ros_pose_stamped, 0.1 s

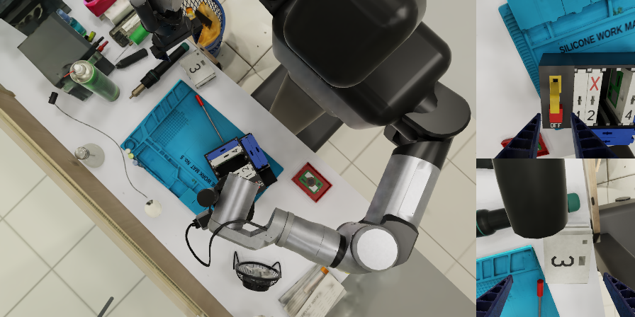R 178 -386 134, 0 0 -100, -98 19 0, 97. L 383 53 169, 0 0 -100, -28 -96 0, 34. Camera 352 21 1051, -6 -5 -100, -69 72 0
right_pose: {position: {x: 0.1784, y: -0.3857, z: 0.1341}, orientation: {x: -0.635, y: 0.772, z: 0.000, w: 0.001}}
right_gripper: {position: 0.0972}
left_pose: {position: {x: 0.3829, y: 0.0530, z: 0.1686}, orientation: {x: 0.990, y: -0.143, z: 0.002, w: 0.000}}
left_gripper: {position: 0.0335}

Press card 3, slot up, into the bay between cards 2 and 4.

right_pose: {position: {x: 0.1775, y: -0.3846, z: 0.1287}, orientation: {x: -0.635, y: 0.773, z: -0.001, w: 0.000}}
right_gripper: {position: 0.0983}
left_pose: {position: {x: 0.3832, y: 0.0529, z: 0.1686}, orientation: {x: 0.990, y: -0.143, z: 0.002, w: 0.000}}
left_gripper: {position: 0.0340}
